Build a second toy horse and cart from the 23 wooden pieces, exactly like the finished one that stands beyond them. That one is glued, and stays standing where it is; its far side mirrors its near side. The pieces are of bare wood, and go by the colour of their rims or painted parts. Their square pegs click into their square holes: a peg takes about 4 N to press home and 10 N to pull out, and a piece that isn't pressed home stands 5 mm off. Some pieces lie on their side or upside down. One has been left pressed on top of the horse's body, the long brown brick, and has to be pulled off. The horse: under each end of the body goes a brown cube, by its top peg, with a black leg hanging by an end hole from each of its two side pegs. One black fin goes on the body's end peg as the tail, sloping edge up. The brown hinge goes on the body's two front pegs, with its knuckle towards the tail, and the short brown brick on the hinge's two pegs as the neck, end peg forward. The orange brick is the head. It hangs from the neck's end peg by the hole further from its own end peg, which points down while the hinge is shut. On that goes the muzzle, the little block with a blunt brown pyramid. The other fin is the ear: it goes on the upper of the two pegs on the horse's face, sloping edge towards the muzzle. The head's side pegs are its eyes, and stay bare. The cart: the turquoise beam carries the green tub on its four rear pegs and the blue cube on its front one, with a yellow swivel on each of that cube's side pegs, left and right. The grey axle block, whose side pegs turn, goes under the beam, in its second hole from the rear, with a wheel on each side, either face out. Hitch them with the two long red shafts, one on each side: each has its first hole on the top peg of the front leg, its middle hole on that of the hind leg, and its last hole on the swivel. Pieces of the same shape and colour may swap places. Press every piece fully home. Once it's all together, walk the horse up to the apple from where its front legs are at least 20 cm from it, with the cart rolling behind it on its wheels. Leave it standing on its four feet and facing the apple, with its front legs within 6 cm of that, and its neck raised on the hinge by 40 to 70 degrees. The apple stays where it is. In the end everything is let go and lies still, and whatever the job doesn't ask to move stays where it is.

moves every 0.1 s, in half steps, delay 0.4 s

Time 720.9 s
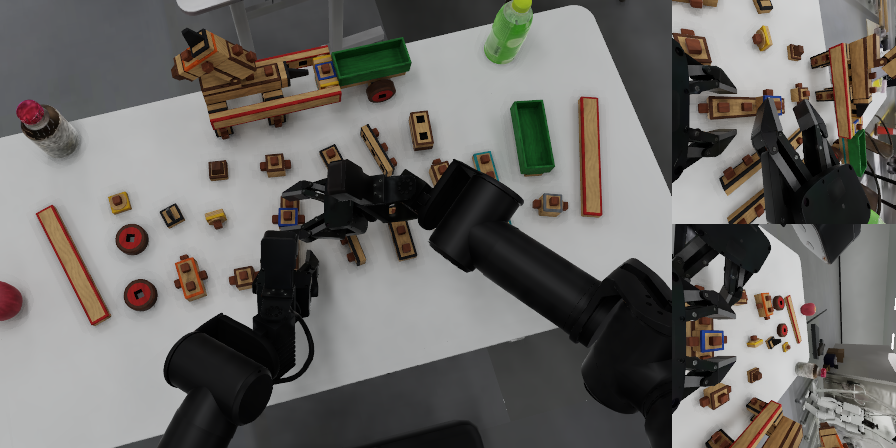C574 R481739322411545502502499600049e583680262 L483754309505571570600499495049e443696198

R528528503498504493500 L487486495
R528528503500504494500 L483486494
R528528503500504492500 L485486494
R528528503498504491500 L485488494
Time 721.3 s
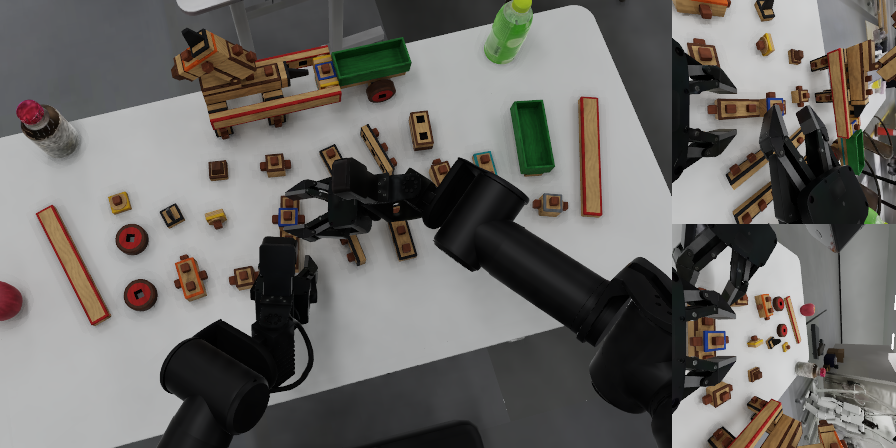C574 R482738322411545501501499600049e586680262 L483751306504571570600500495049e442696196

R526530503498504491500 L485492500
R526532505498504491500 L484496504
R524534504498504491500 L486496505
R524534504498504491500 L486496505
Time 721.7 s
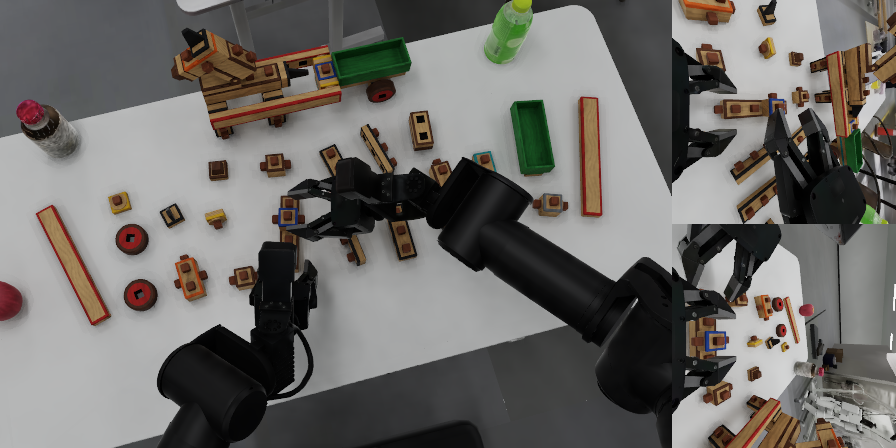C574 R483736322411545502501499600049e587680262 L483749304504571570600500495049e441696194

R524534504498504491500 L486496505
R524534504498504491500 L491498504
R516526502500502494500 L495498503
R510516501 L497498503
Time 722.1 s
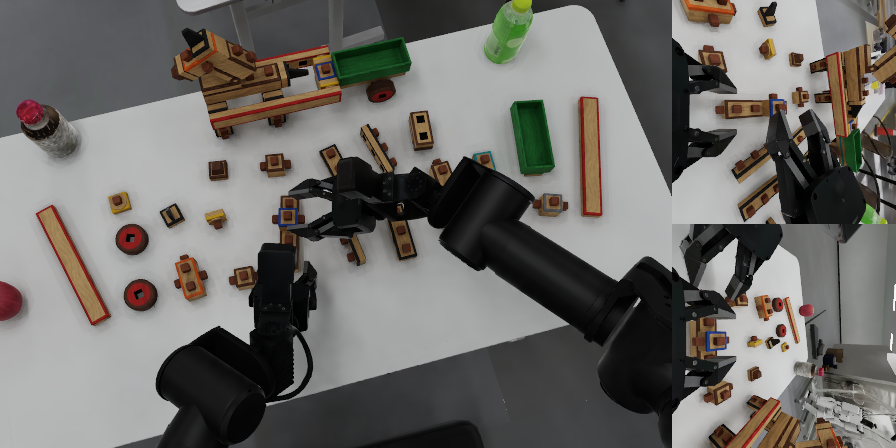C574 R483736322411545501501499600049e588680262 L483749303503571570600500495049e440696193

R504506499
hold
hold
hold
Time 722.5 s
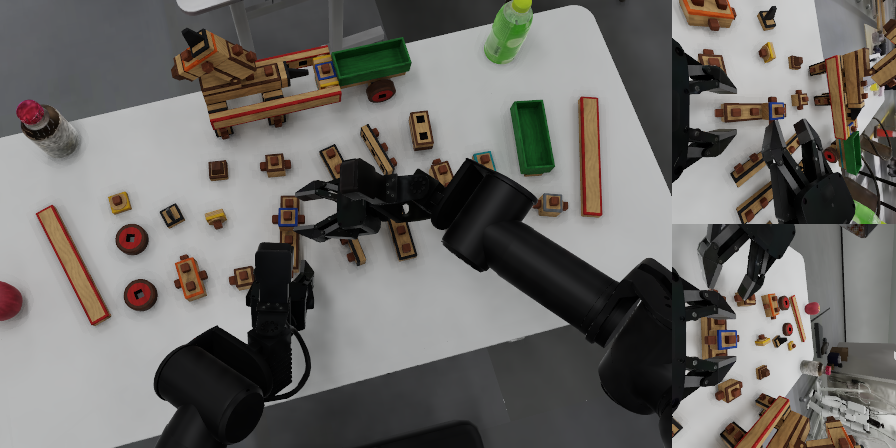C574 R486740322412548502503500600049e588680262 L481748304502571570600500496049e440696193

hold
R499484502499500489500 L500480500511498499500
R499466504499498479500 L502460499521496499500
R494460509502496478500 L506478491521498499500
R494478509502496476500 L509498490521498497500
R495500505503496482500 L509516488515500498500
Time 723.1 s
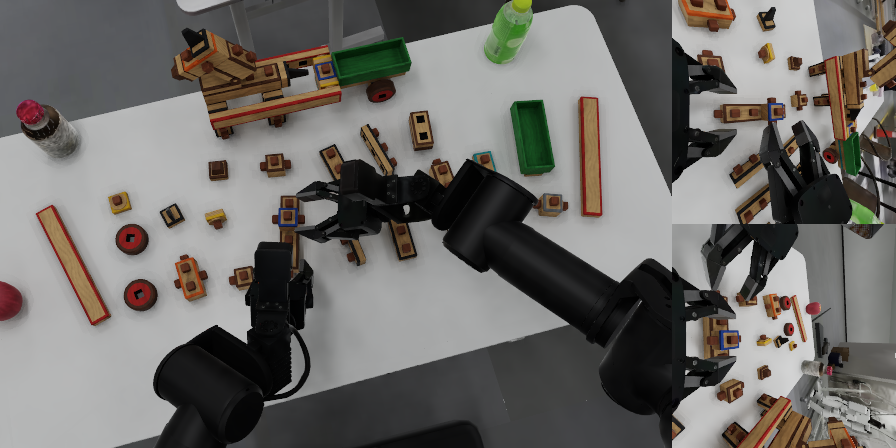C574 R487741321415552502503501600049e588679263 L481746305502569573600501497049e440696192

R491504504503496490500 L508526486506500500500
R496514501500498492500 L504524491504500499500
R498512501500500492500 L508522494506500500500
R498510501500500492500 L508522494506500500500
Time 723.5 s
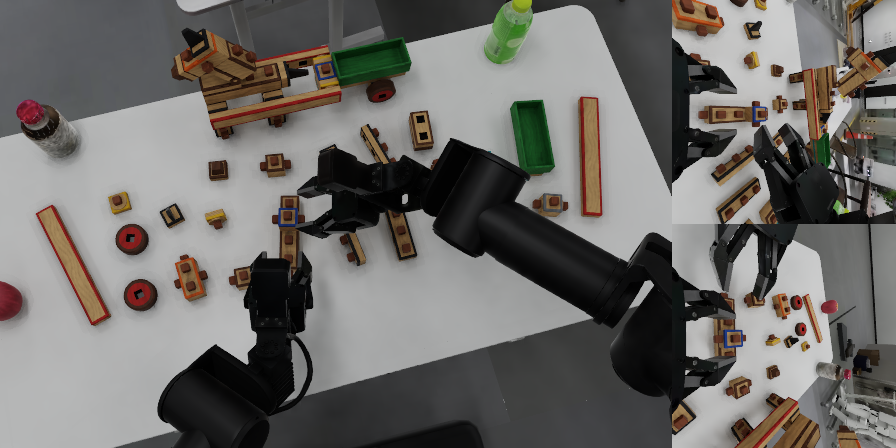C574 R486737323424565501501500600049e589675267 L481742305500556583600500500049e439696187

R497510503500498492500 L508522492505500497500
R495504503 L506516493
R496498501 L506512493
L507504496
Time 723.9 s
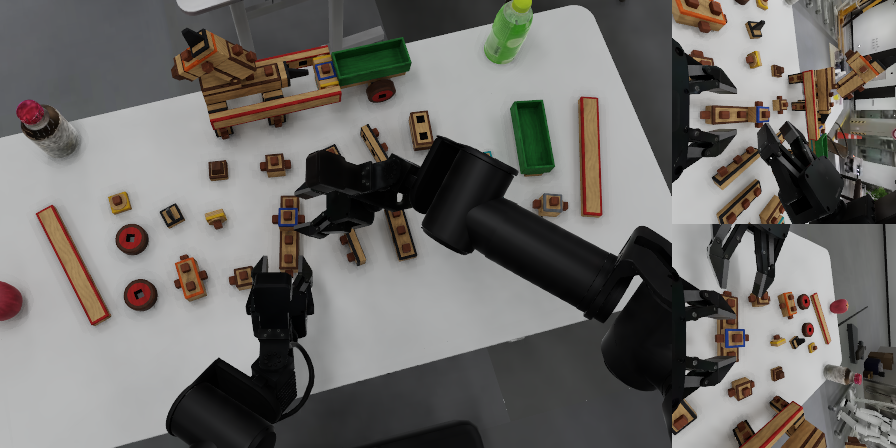C574 R486740323427569500500500600049e586673268 L481745305499551586600501500049e440697184

L505504495
L505504495
L505504495
L505502497
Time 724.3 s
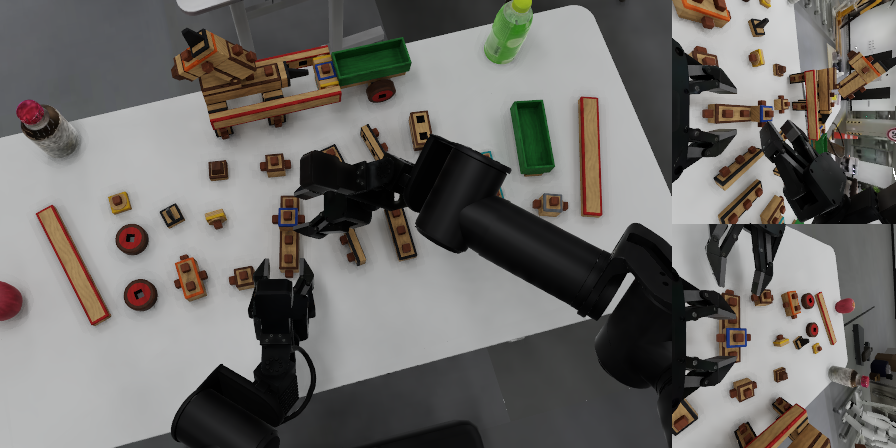C574 R486742323430571500500500600049e585673268 L481747304499550587600500501049e441697183

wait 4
R487512501 L501514521
R479522501 L500524539
R478522498 L497522545
R484518500 L496514538
R485514500 L498512531
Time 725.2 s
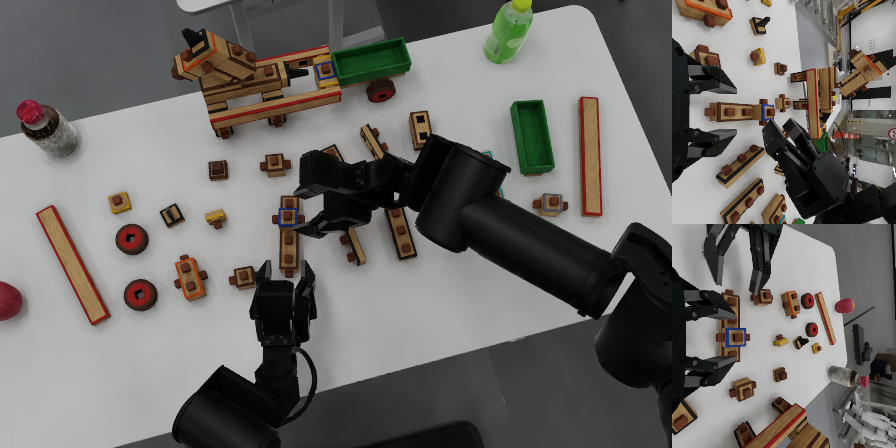C574 R486742323429571500500500600049e584673268 L482748304500550586600499500049e442698184

R489512501 L497510526
R492510500 L496508522
R494508500 L497506518
R494506500 L497504518
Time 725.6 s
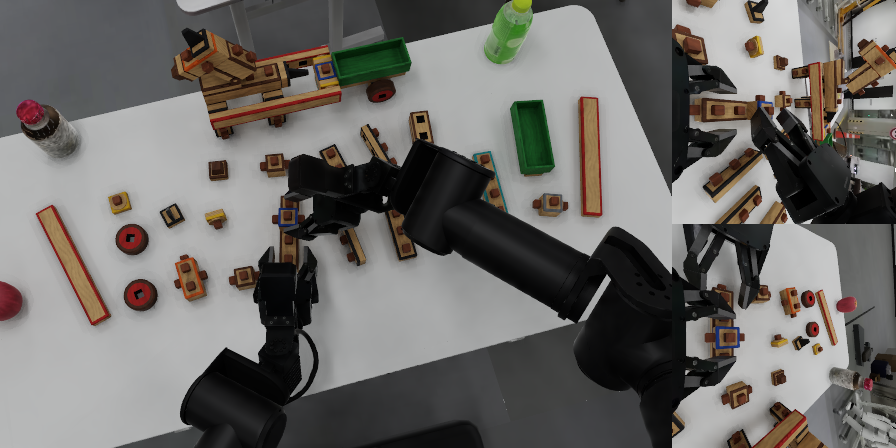C574 R482745323429571500500500600049e578674268 L482753311500551586600499500049e446699189

R494506500 L498504516
R494508500 L495504517
R494508500 L496504515
R496504501500500500460 L497500510501500502460
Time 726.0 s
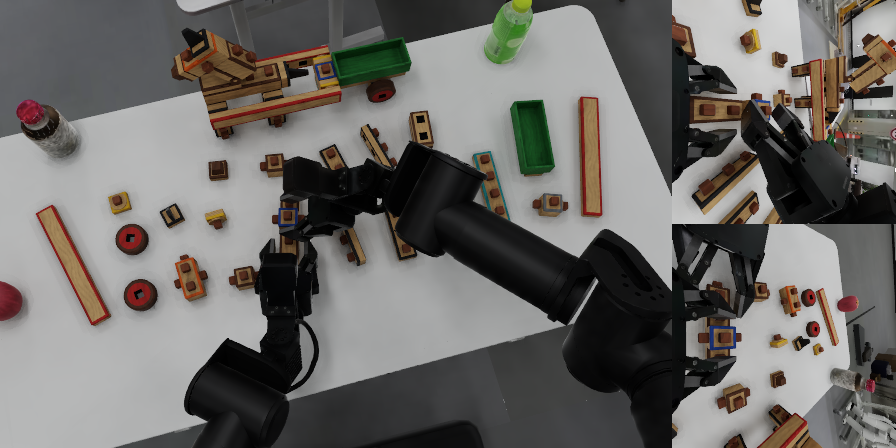C574 R480747323429571500500500600049e575674267 L483755315500551586600499500049e448699193

R499500502500500500460 L498498506501500502460
R499500502500500500462 L497498503500500500462
R500500500499500502470 L497498503500500500469
R500500500499500502470 L497498503500500500469
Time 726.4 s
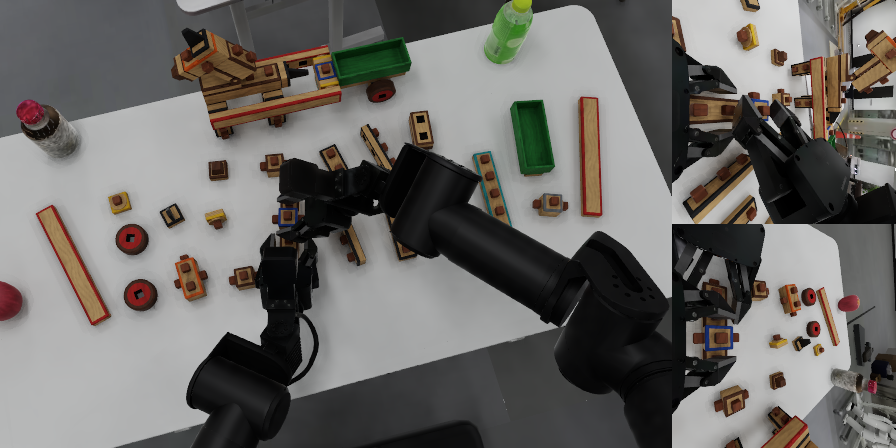C574 R479748323429571500500500600043e573674267 L482756317500551586600499500044e449699195

R500500500500500500470 L497498503500500500469
L498498501
hold
hold
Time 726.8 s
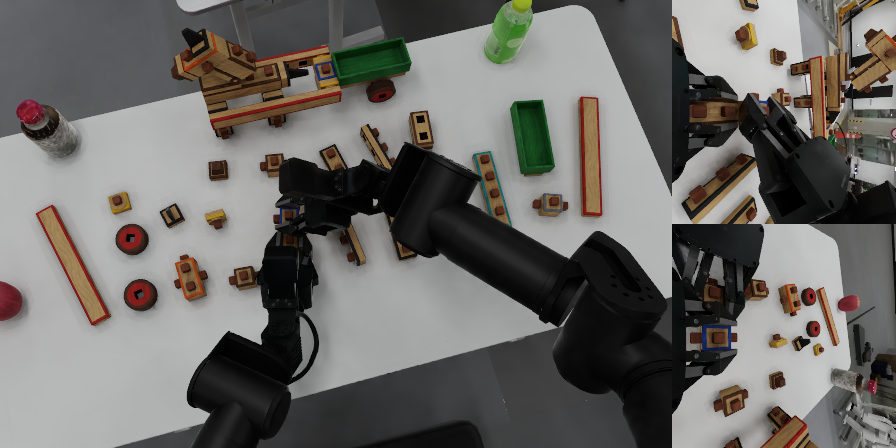C574 R479748323429571499499500600031e573674267 L482756317500550586600500500031e449699195

hold
L497506497496500501490
L496516493491500502490
R501496498 L494522490489498501490
R501490498 L493526486487498503490
R501486498501498502490 L491524485491498502490
R496484499502496507490 L489522487493498502490
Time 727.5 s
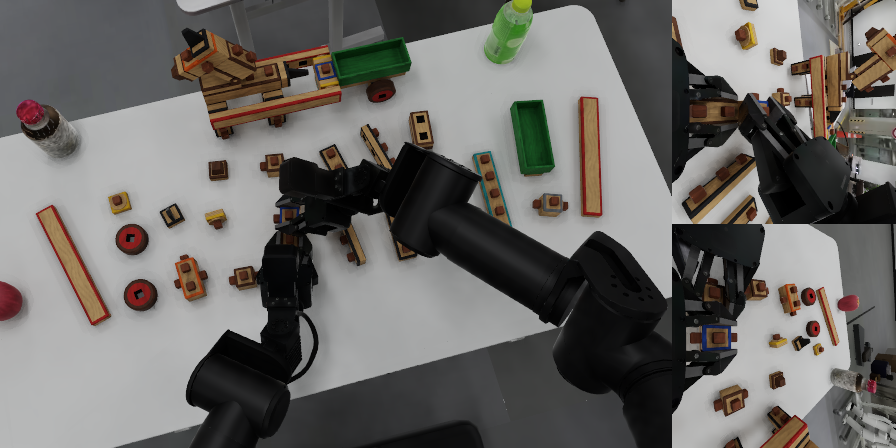C574 R479748323429571500500500600031e573674267 L482756318500552586600500500032e449699196

R494482498501500502490 L487522486493498502490
R494482500501506496490 L487522486493498502490
R494478500502502501490 L487522488495498503490
R492474500502496507490 L485522488495498503490
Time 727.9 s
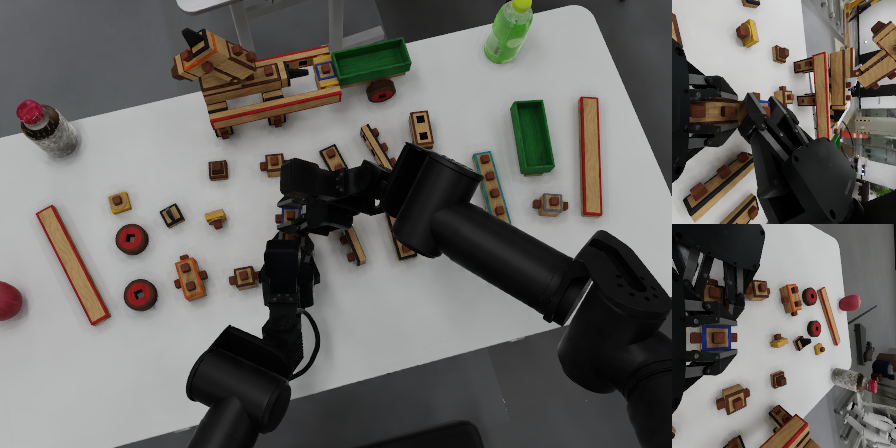C574 R479748323430571500500499600031e574674267 L483757318501554584600499500032e449699197

R492476500500496506490e506488510 L486518490497498503490e490496499
R492478500e501486511 L486516492501498504490e490496499
R489478503499496504490 L486510496503498503490
R489480501 L488510497503498503490
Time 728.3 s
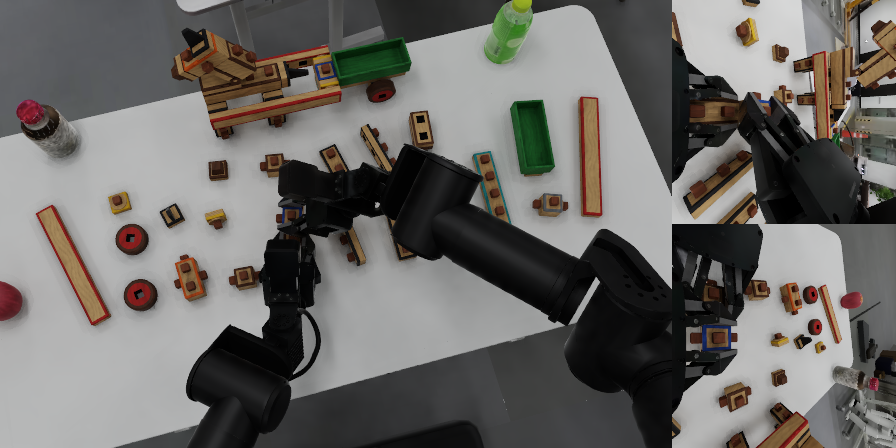C574 R480747323431572502501498600031e576674268 L484756318501554584600499499032e449699197

R492482500497498503490 L488508497503498503490
R492486498 L491510494
R493490496 L492512492
R495490497 L492512492
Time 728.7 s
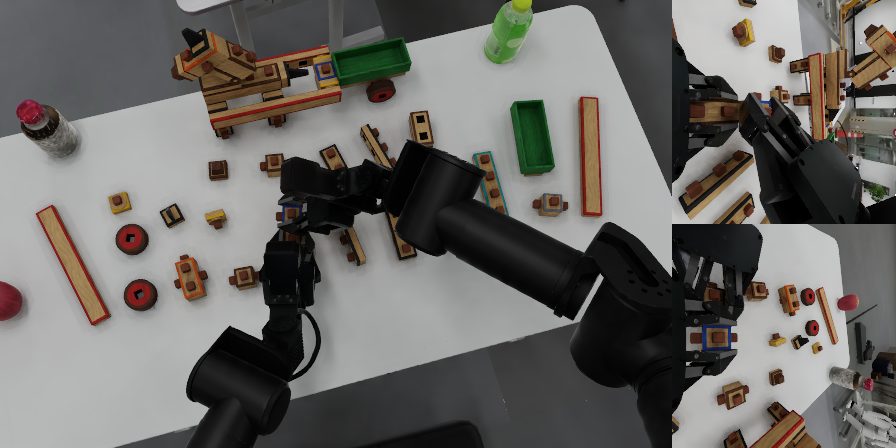C574 R480745324430571501500498600031e577672269 L483755319501550586600499499031e448698197

R495490497 L492512492
R494490498 L493514494
R494492498 L491514494
R494494498 L492514492
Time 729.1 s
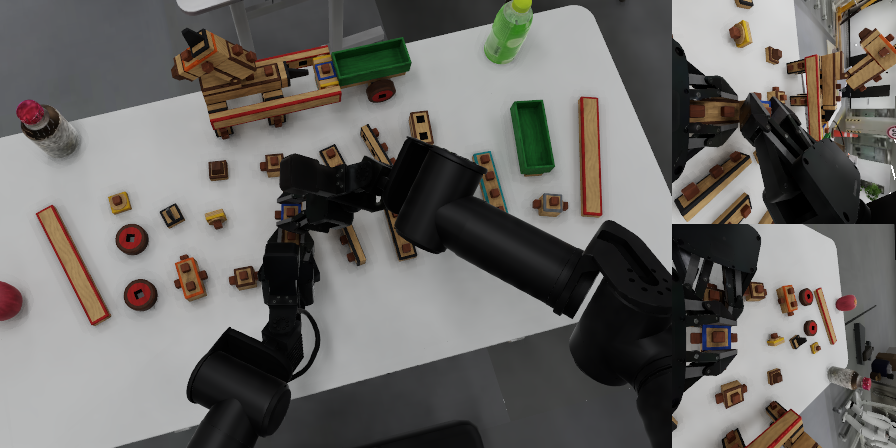C574 R480744324430571501500499600032e577672269 L483754319501549587600499500031e448698197

R492494498 L492514492
R492494498 L492514492
R494494498 L492514492
R495494497 L492516492
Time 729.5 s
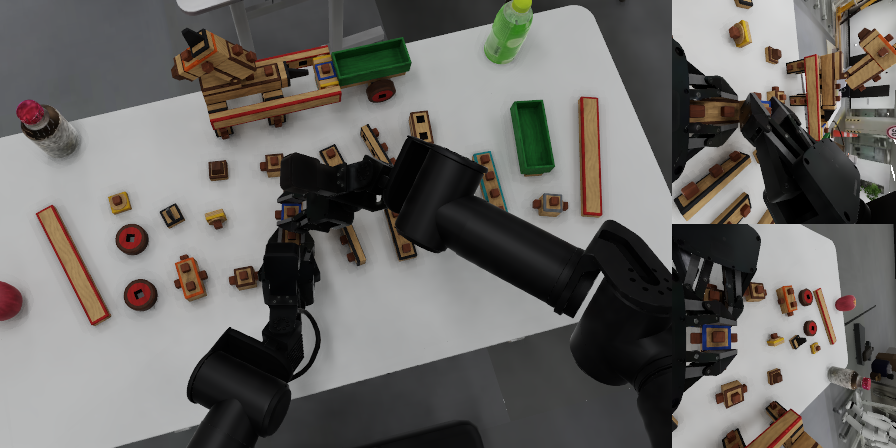C574 R480744324430571500500499600032e577672269 L483754319501549587600499500031e448698197

R495494497 L492516492
R495496497 L492516492
R495496497 L492516492
R495496497 L492516492
R495496497 L492516492
R495496497 L492516492
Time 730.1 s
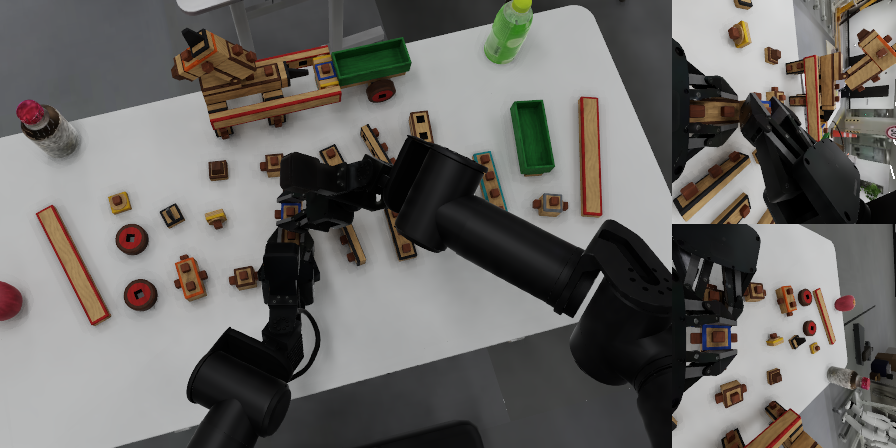C574 R480744324430571500500500600032e577672269 L483754319501549587600499500032e448698197

R495496497 L492516492
R495496497 L492516492
R495496497 L492516492
R495506497 L492516492
R495512497 L492516492
R497516497 L494516492
R501520498 L498514493
R502522499 L500510494
R504522499 L502506494
R506520502 L503502497
R508522502 L504500499
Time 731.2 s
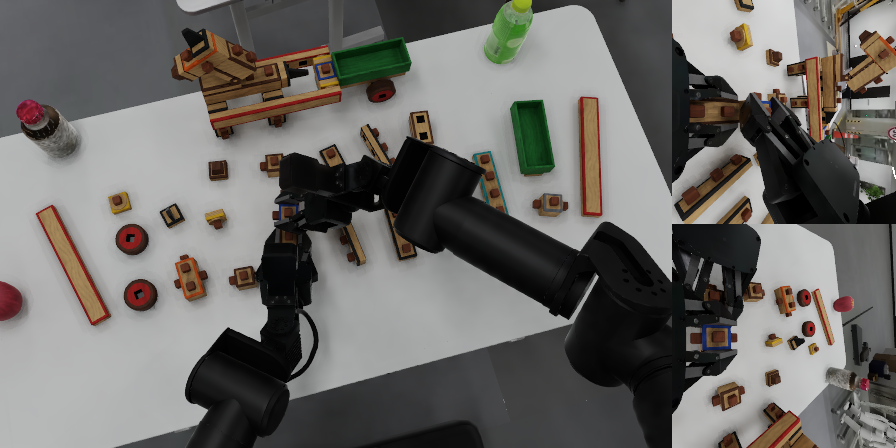C574 R478745323428570499499500600032e575672269 L482755319500550587600500500031e448698197

R510520503 L506500500
R510518503 L506500500
R510516503 L506498500
R510516501 L506498500
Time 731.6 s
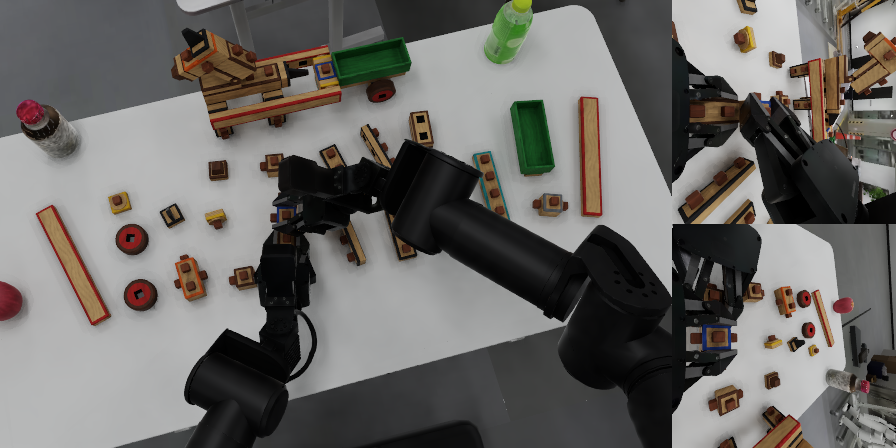C574 R478746323428569499499500600032e574673268 L481756318499551586600501501032e448698196

R510516501 L506498500
R510516503 L506498500
R510514503 L506498500
R510514503 L506498500
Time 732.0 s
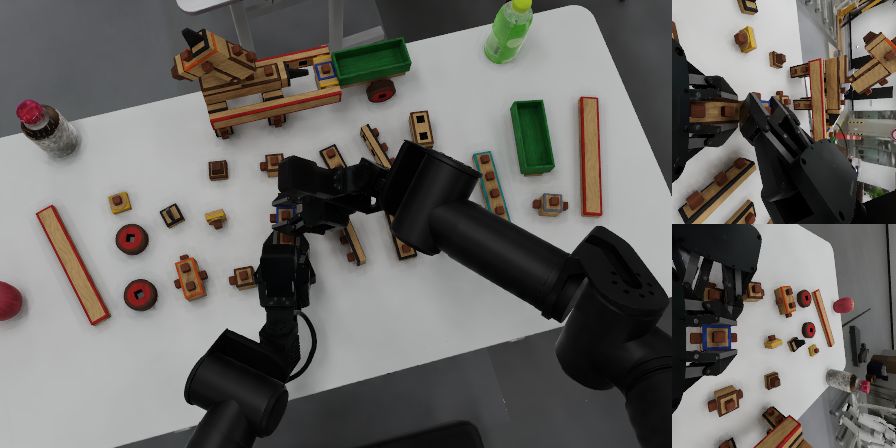C574 R477746323428569499499500600032e573673268 L481756318499551586600501501032e448698196

R510514503 L506498502
R510514503 L506498502
R510514503 L506498500
R510512503 L506498500
R510512503 L506498502
R510514503 L506498502
R510512503 L506498500
R510512503 L506498500
R510512503 L503506497496502499490
R510512503 L502514492490500499490
R508506502 L501518490485500500490
R506496502 L497522489485500502490
R504488501501498502490 L494518490491500502490
R502484501502492509490 L492516492
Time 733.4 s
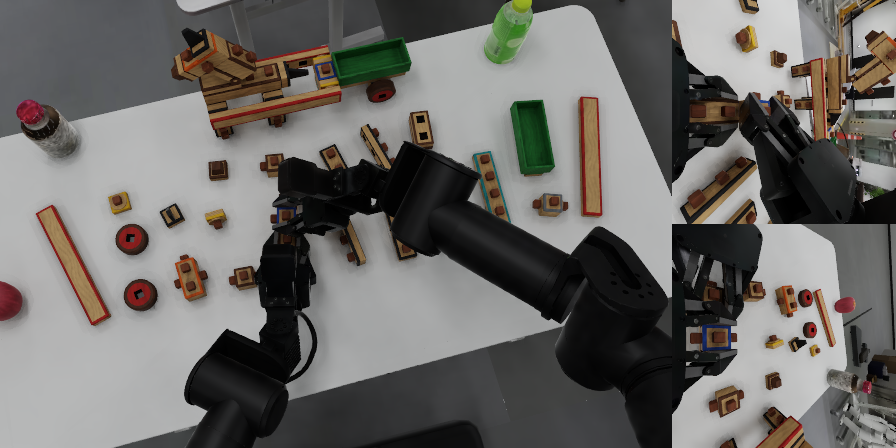C574 R478748323428570499499500600031e573673268 L482757317500553585600500501031e448698197

R497482503502502501490 L487516493
R493482504501514488490 L486516492
R491476502503504497490 L484516492495498503490
R491472502504492509490 L484516492495498505490
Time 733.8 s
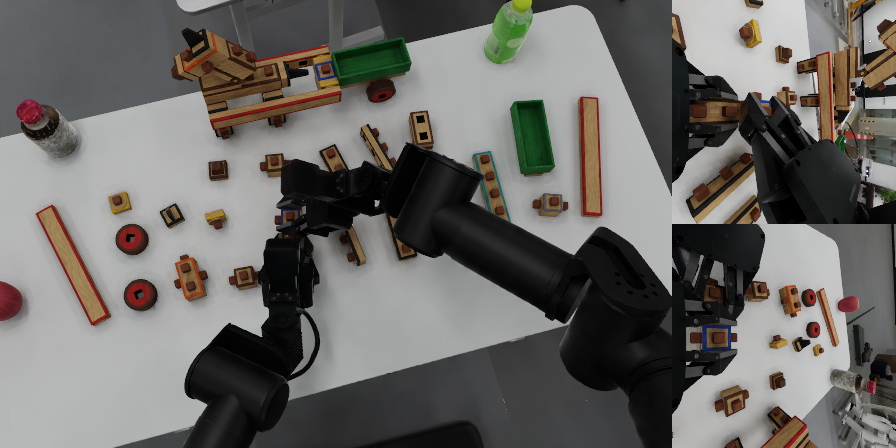C574 R480748323428569499498500600031e575673268 L483757317501556583600499500032e448698198

R491474502502494509490 L485510496499498504490
R491478504 L486506498505498503490
R491478504499498504490 L485502500508498502490
R491480504 L489500501506498502490
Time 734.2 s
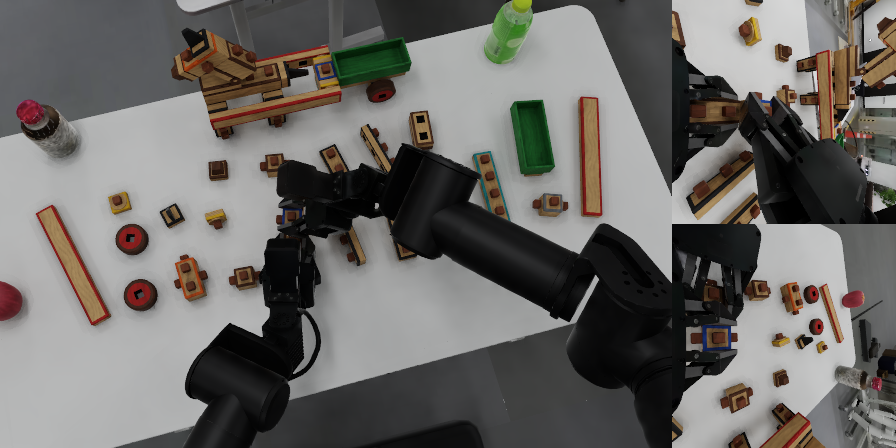C574 R480747323432573502502499600031e576673268 L484757317501556583600499499032e448698198

R493480504497500503490 L491496504508498502490
R493482504e499486510 L491498504506498502490
R493486502e499488510 L492502500e491496504
R493486502 L492502500e490496506
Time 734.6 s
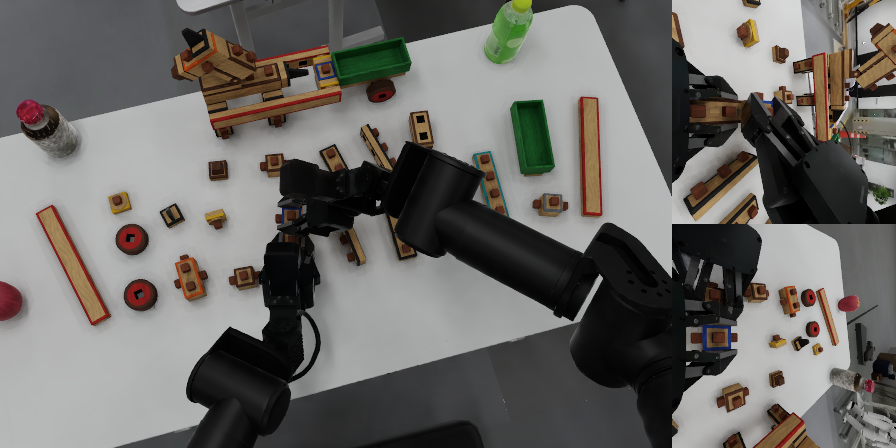C574 R480745323430572501500499600031e577672269 L483756318501552585600499500032e448698197

R493486504 L489502501
R493486504 L489502501
R493488502 L491504502
R493490502 L492504500
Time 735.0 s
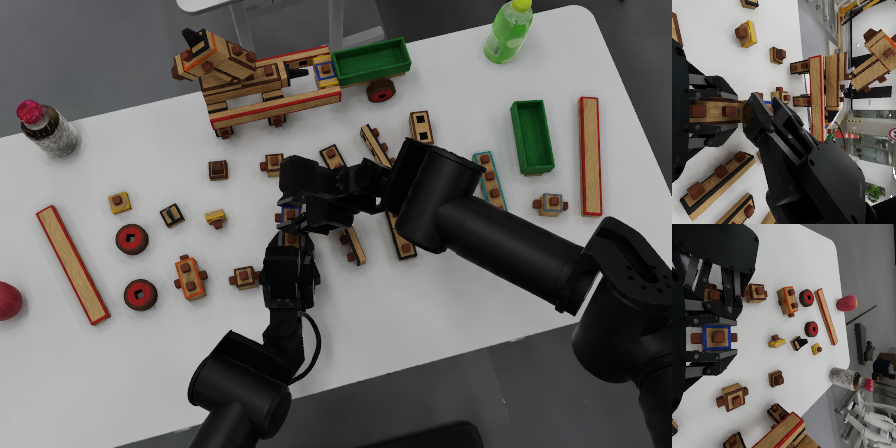C574 R480745323430572500500500600031e577671270 L483756318500550587600499500032e448698196

R496492501 L492506498
R496494499 L492506498
R496494499 L492508498
R496496499 L493508496
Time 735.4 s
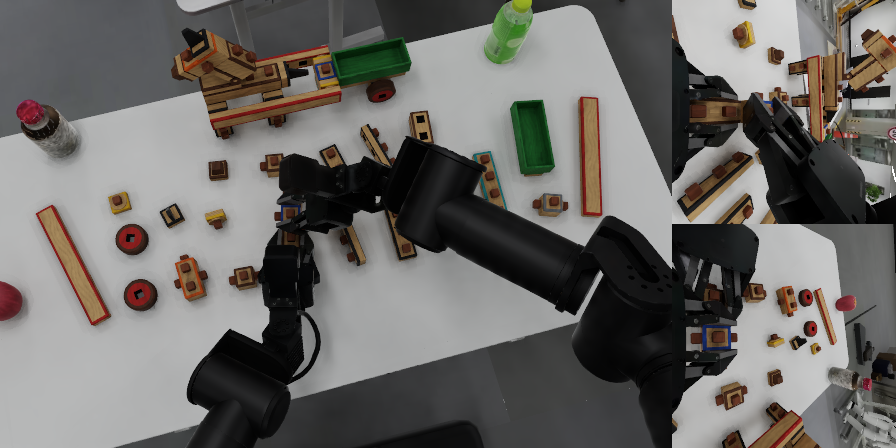C574 R480744323430571500500500600031e577671270 L483755318500549587600499500031e447698197

R496496499 L493508496
R496498499 L493508496
R496498499 L493510496
L493510496
L493510496
L493510496
R499508498 L495510495
R499514498 L495510495
R501518498 L497510495
R502522499 L499508496
R504526499 L503506497
R506526500 L505504497
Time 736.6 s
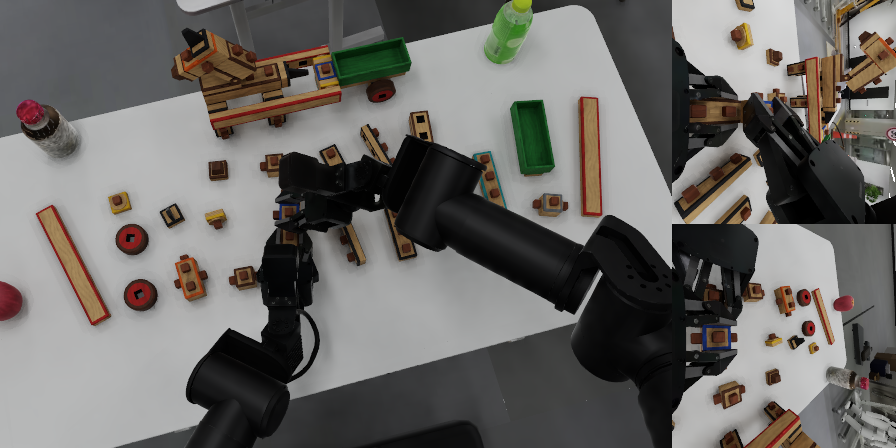C574 R479744323429570500500500600031e576671270 L482755318500549587600500501031e447698197

R510524501 L509500498
R512524501 L511498499
R512524501 L511498499
R512522501 L513496499
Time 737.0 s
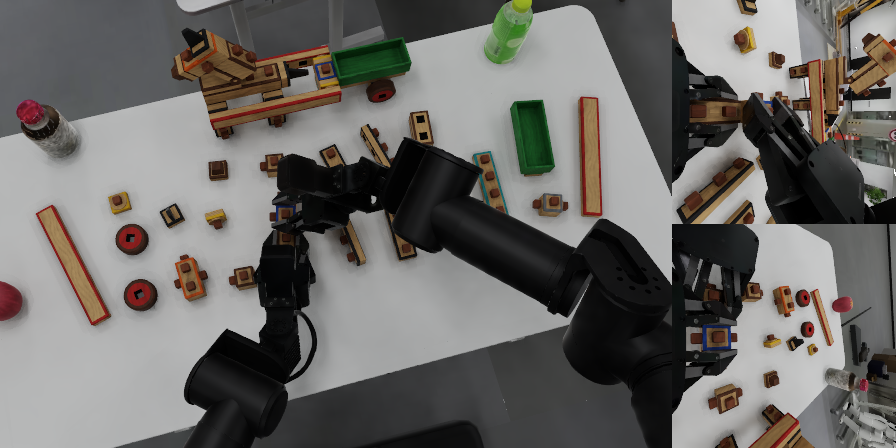C574 R477745323428570499499500600031e574671269 L481756318499550587600500501031e447698197

R514520502 L513496499
R514520502 L513496499
R514520502 L513496499
R514520502 L513496499
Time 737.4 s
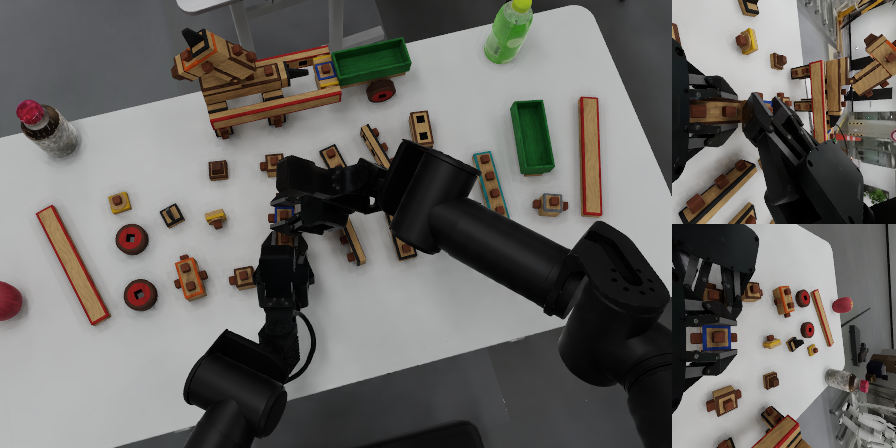C574 R477746323428569499499500600031e573672269 L480757318498550586600501502032e447698197

R514520502 L513496499
R514520502 L513496499
R514520502 L513496499
R514520502 L513496499
R514520502 L513496499
R514520502 L513496499
R514520502 L513496499
R508510502501500498519 L506498500500502500519
R500500500500500500519 L502500501500500500519
R524482502501502498516 L504498499500500500516
R561480505500502494505 L504492501502500499505
R576482511502504492500 L506490502
R551502509502504492500 L500478492
R530518506500502494500 L494466484
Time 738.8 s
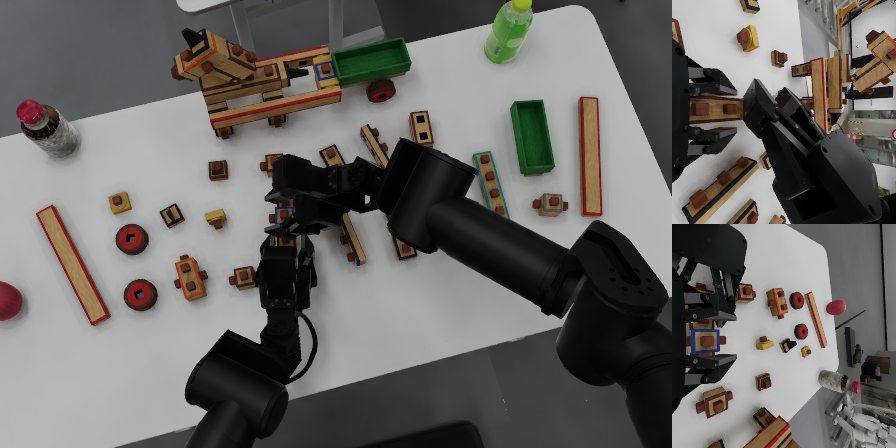C574 R474741321425567497497501600048e576671269 L482757317499551586600501501048e447698197

R524528504500504494500 L490466483
R523528506500504492500 L491472487
R524528502500504492500 L492476490
R524528504500504492500 L492480492
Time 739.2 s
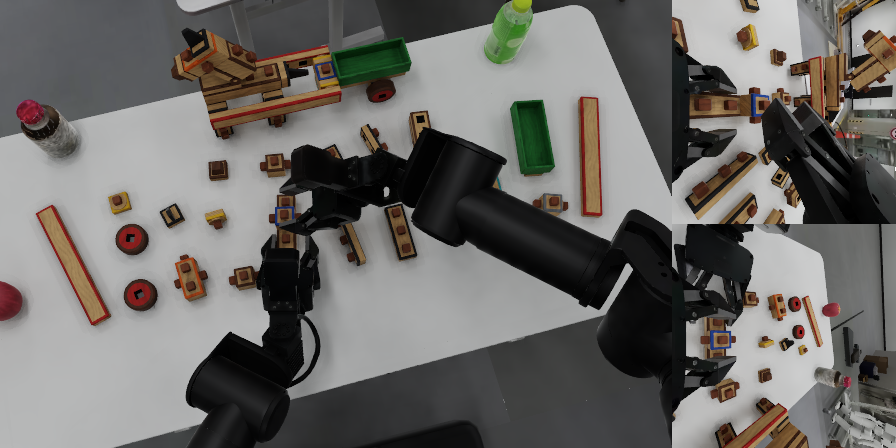C574 R481735322425567498497500600049e584670271 L483755316500550586600500500049e446698195

R518520503 L491482494499498502500
R512514501 L491484494
R508508500 L493480496
R504504501 L491484496
